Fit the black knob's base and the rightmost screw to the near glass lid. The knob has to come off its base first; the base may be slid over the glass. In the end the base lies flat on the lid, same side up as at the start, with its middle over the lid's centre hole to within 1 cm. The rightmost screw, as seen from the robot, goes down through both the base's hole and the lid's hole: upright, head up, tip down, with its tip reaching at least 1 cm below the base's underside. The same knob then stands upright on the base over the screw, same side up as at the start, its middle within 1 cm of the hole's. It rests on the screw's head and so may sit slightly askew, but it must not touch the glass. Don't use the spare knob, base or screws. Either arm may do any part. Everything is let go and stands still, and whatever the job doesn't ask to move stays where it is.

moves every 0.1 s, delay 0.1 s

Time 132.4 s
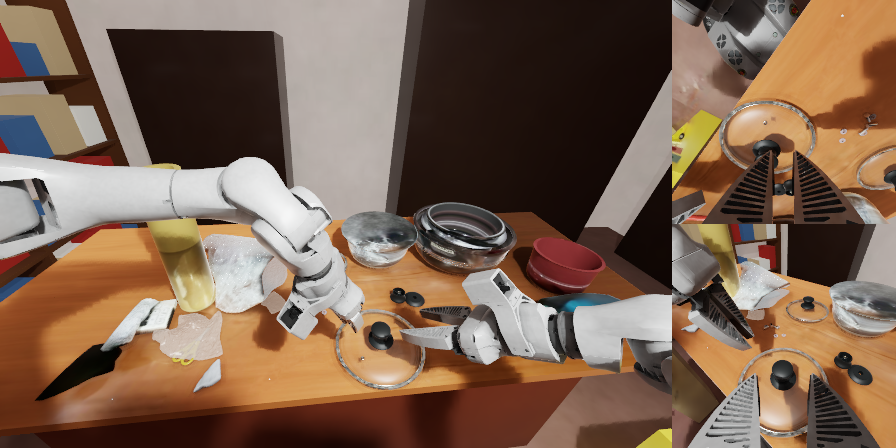C531 R540619347446562557573500568065e595597225 L510624350527591531429497571025e407523316 E500530

hold
hold
hold
hold
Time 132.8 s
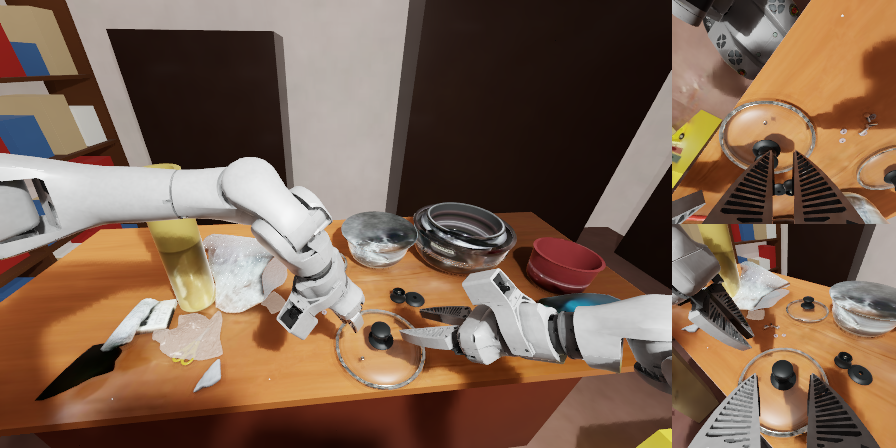C531 R540619347446562557573500568065e595597225 L510624350527591531429497571025e407523316 E500530

hold
hold
hold
hold
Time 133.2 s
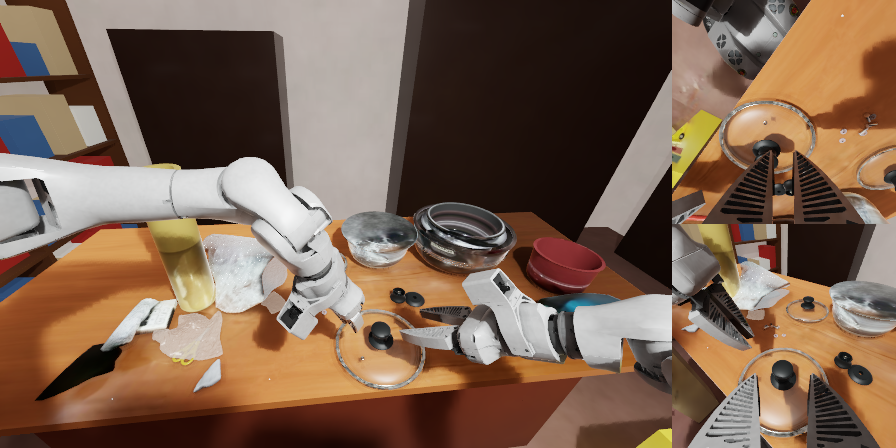C531 R540619347446562557573500568065e595597225 L510624350527591531429497571025e407523316 E500530

done
